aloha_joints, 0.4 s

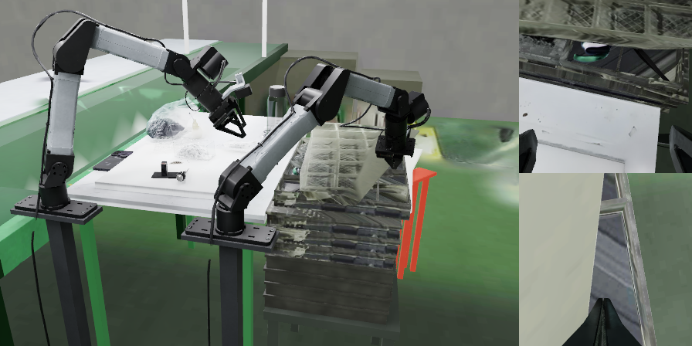R joints -42 144 125 -50 -13 -33, 455 -582 51, 43 -7 -90, -11 -99 3, 2. L joints -48 103 81 -26 17 18, 286 -167 182, 20 -68 -71, -96 -29 0, 98. Camera -901 -545 552, 89 25 -37, 27 -96 1
[-0.840, 1.801, 1.421, -0.456, 0.305, 0.315, 0.99, -0.726, 2.506, 2.188, -0.866, -0.233, -0.576, 0.02]

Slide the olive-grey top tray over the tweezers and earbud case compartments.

[-0.840, 1.801, 1.421, -0.456, 0.305, 0.315, 1.00, -0.668, 2.432, 2.096, -0.882, -0.224, -0.551, 0.02]
